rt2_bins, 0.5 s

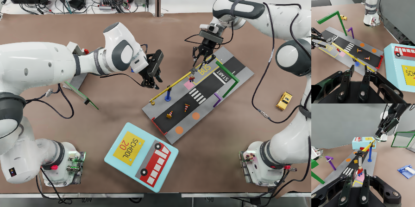R 467 -204 148, -75 43 -50, 49 87 0, 30. L 319 15 222, -25 -51 -83, -92 38 4, 36. Camera -80 21 1045, 34 1 -94, 0 -100 -1

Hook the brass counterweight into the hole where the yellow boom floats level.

0 128 128 128 128 128 128 164 125 144 114 99 139 84 146
